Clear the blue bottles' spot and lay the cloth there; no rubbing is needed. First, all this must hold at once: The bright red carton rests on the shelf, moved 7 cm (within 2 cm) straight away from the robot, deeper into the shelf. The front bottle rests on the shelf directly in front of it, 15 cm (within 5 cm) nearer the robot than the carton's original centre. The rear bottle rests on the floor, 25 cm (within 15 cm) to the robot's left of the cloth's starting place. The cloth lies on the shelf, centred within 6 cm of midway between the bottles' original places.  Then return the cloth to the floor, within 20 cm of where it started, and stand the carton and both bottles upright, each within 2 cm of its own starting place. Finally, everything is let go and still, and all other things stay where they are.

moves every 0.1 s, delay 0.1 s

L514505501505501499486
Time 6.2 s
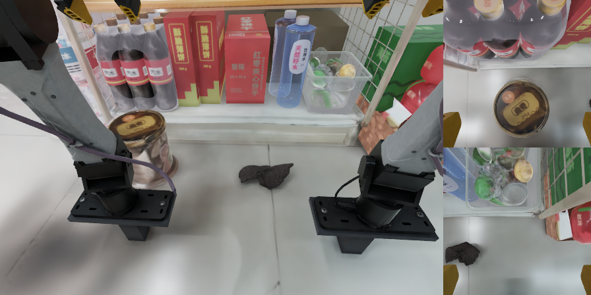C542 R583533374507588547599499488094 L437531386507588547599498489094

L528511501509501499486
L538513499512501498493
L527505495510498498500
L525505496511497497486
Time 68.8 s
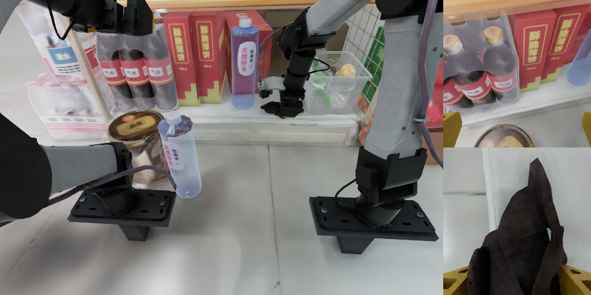C542 R546602399493597523509478597058 L449532377527549583595502468093

R501507492497500500490
R501507492497500500490
R501507492496500499490
R502507492496500499490
R501507492496500499490
R501507492496500499490
R501507492496500499490
R501507492496500499490
R501507492496500499490
R501507492496500499490
R501507492496501499490
R501507492496501500490
R501507492496500500490
R500494490496502500490
R499482487496503500490
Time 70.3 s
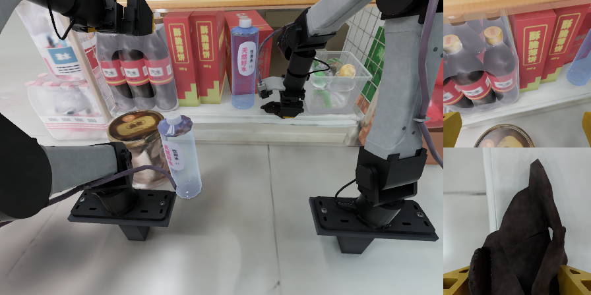C542 R546602399493597523508478597057 L449532377527549583595502468093

R497479487497511502490
R493479494500518504490
R491480500503524506490
R491484499502526507470
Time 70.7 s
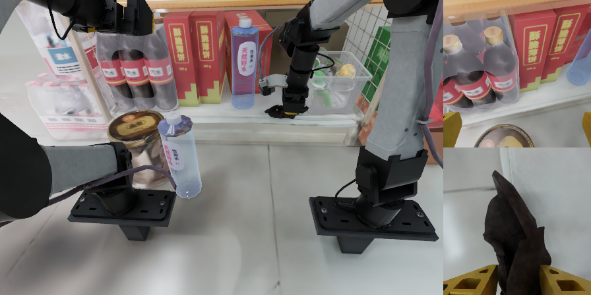C542 R547599394494598518519483597026 L449532377527549583595502468093

R489487500503527507480
R489487499503528508485
R489487499504528508486
R490485503505528509487
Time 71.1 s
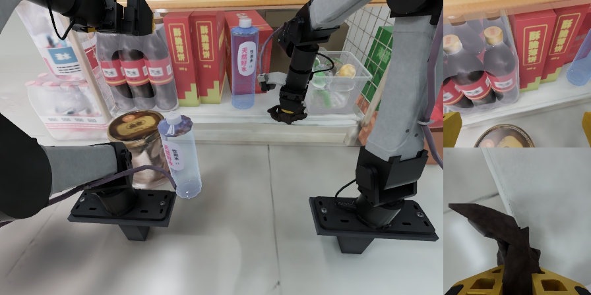C542 R546598392495598518544486589013 L449532377527549583595502468093

R490484507506528509489
R490482509507527509489
R490481510508527509490
R490481510508527509490
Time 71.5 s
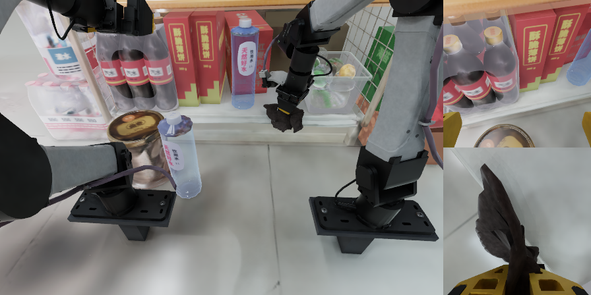C542 R544599391495598520567489573011 L449532377527549583595502468093

R491481512509528509490
R491481513509528509490
R493481514509528509490
R494482515509528508490
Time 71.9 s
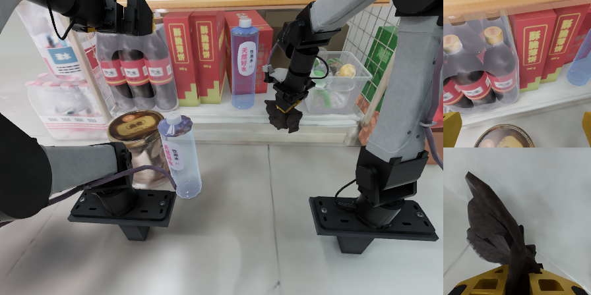C542 R543598392495597524585492553010 L449532377527549583595502468093

R494482517510528508490
R495483518511528508490
R495483521512527508490
R496484522512527507490
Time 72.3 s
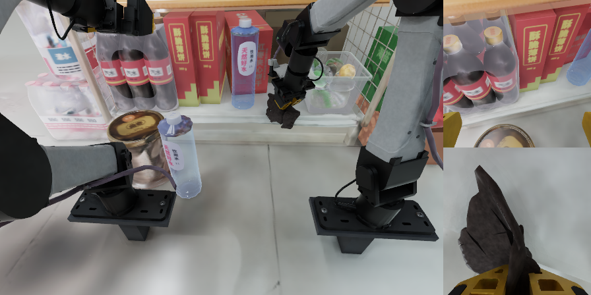C542 R542598396497595530596495528010 L449532377527549583595502468093

R496485532515525506490
R497485543518523505490
R497488534514516503490
R498492530511512502490
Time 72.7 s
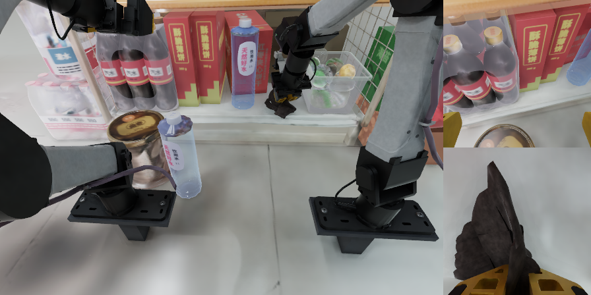C542 R542597405500590543600498504010 L449532377527549583595502468093

R496492532512510502490
R496494532511509501490
R497495527509507501490
R496495520506505500490
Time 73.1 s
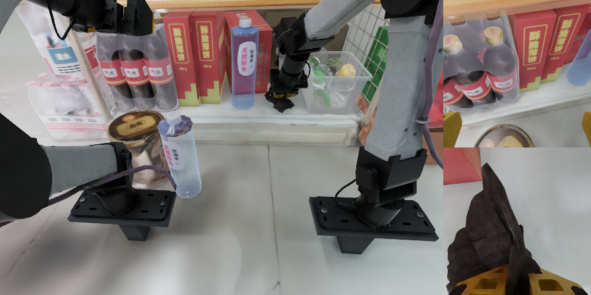C542 R543597413504586551600498495010 L449532377527549583595502468093

R496499514504503500490
R495502513503502501490
R495505512503502501490
R495507510
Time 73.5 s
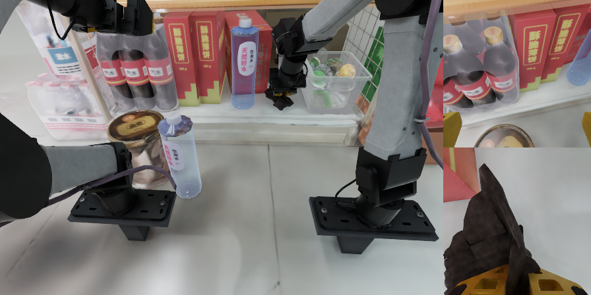C542 R543597416506584555600498492010 L449532377527549583595502468093

R495510508
R495513506
R494514504
R494514502
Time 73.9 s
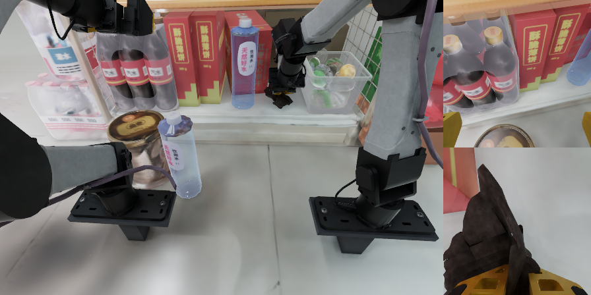C542 R543597418506582558600498491010 L449532377527549583595502468093

R494513501
R494513500497500501490
R494513500497500501490
R494513500497500501490
R494513500497500501490
R494513500497500501490
R494513500497500501490
R494513500497500501490
R494513500497500501490
R494513500497500501490
R494513500497500501490
R494513500497500501491
R494513500497500501491
R494513500497500501491
R494512500497500501491
R498506500497500501491
R502500501497500501491
R503500501496504501491
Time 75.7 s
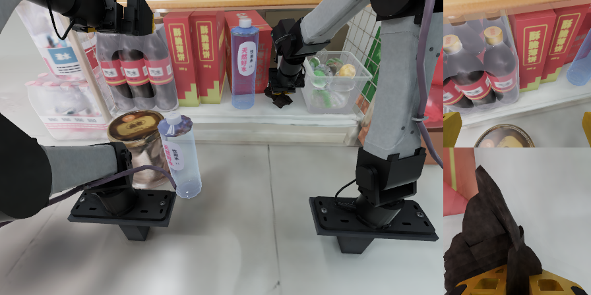C542 R543598419507581558600498491010 L449532377527549583595502468093

R506500503496508502491
R506500504497510502491
R507502505497513502491
R509504505497516501491
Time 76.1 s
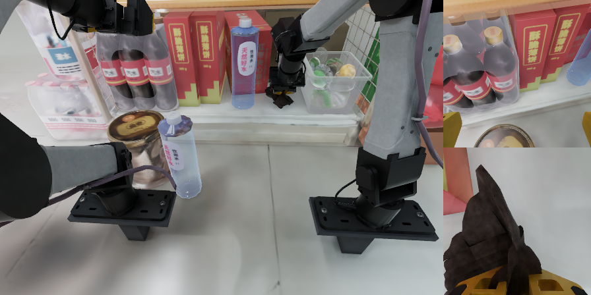C542 R544597418508584554599499486010 L449532377527549583595502468093

R509505506498515501491
R508504505499512500491
R506504504499508500491
R505504503499506499491
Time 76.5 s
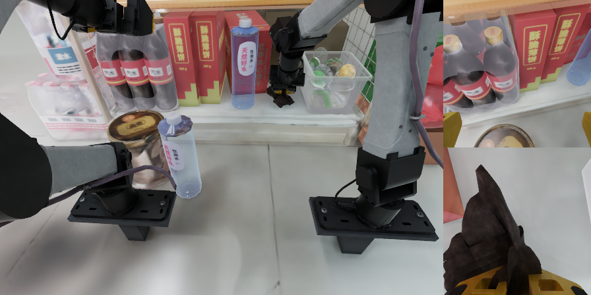C542 R545598419512585551597500476010 L449532377527549583595502468093

R504504503499504499491
R504504503499503499491
R504504503499503499491
R504504502
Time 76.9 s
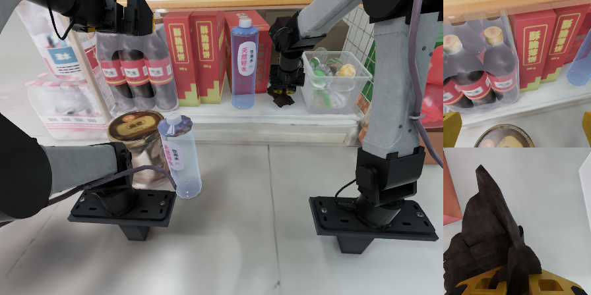C542 R545598419513585550597500474010 L449532377527549583595502468093

R503504500
R503504500
R503504500
R503504500
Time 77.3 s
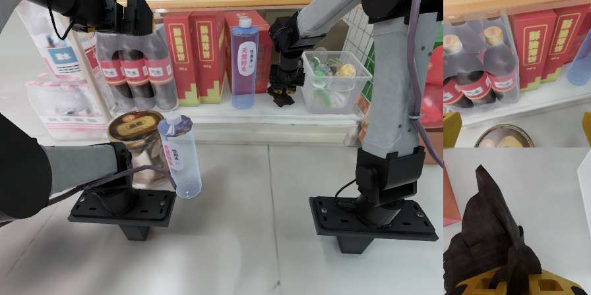C542 R545598420514585550596500473010 L449532377527549583595502468093

R503504500
R502504499
R502504499
R502504499
R502504499
R502504499499501499534
R502504499499501499534
R502504499499500499523
R499494502
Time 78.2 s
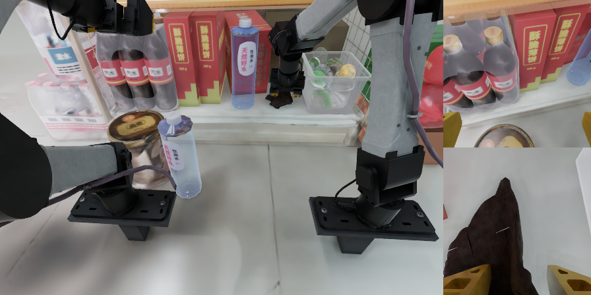C542 R546601419516587547596497472042 L449532377527549583595502468093

R498491503503499501500
R498492502
R498492502
R498492502
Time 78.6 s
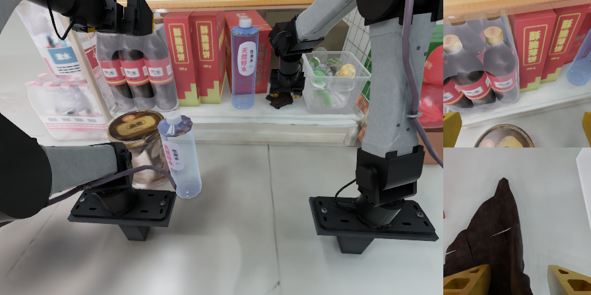C542 R547601419516587547596497472043 L449532377527549583595502468093

R495479496506496500510
R491467490510493499510
R488466488510492498529
R487473490509493498525
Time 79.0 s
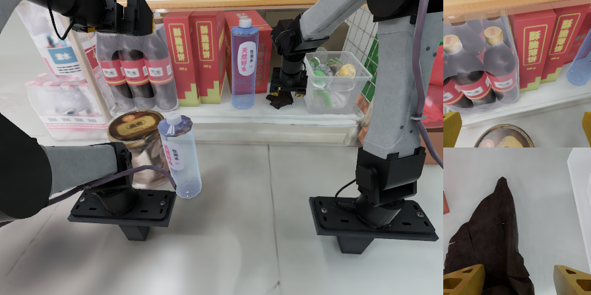C542 R547597416515584552596499474058 L449532377527549583595502468093

R488485490506494498512
R492492490504496498500
R491491492504496498500
R490489494504495498500
